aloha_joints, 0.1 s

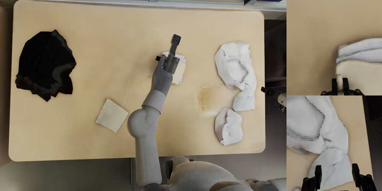R joints 92 84 -98 -97 125 56 -38, 443 -456 211, 36 -6 -93, -12 -99 1, 49. L joints -76 3 96 -30 -102 57 17, 622 102 76, 28 -1 -96, -31 -95 -8, 9. Camera 375 357 1403, 3 -11 -99, 0 -99 11
[-1.321, 0.052, 1.680, -0.518, -1.774, 0.996, 0.298, 0.13, 1.600, 1.464, -1.704, -1.685, 2.176, 0.982, -0.668, 0.69]

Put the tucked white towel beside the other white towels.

[-1.321, 0.052, 1.678, -0.517, -1.774, 0.992, 0.294, 0.00, 1.605, 1.462, -1.701, -1.684, 2.188, 0.976, -0.680, 0.70]
